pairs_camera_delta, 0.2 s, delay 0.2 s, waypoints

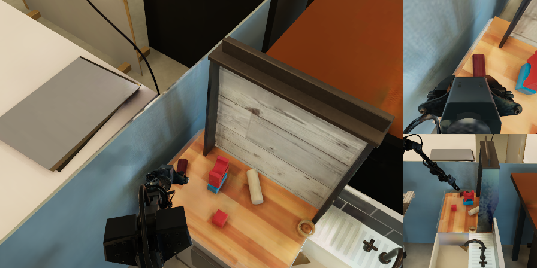R -79 103 871, 9 -11 99, 99 10 -8, 46. Camera 843, 0 -56 -83

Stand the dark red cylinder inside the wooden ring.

position x=+4 y=+1 z=+17 rotation rx=-0.1 ry=-0.2 rz=-0.2 grip=-1
